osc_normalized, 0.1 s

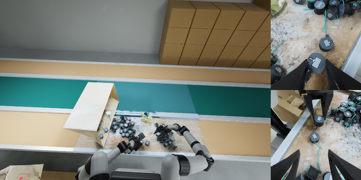R 382 -175 103, -31 72 -62, 92 40 1, 55. L 344 -46 57, 41 -57 -72, -81 -58 0, 35. Camera -71 9 1165, 68 1 -74, 4 -100 2

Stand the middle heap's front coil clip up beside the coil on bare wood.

[0.000, 0.000, 0.000, 0.000, 0.000, 0.000, -0.24, 0.000, 0.000, -0.019, 0.008, 0.005, -0.007, 1.00]
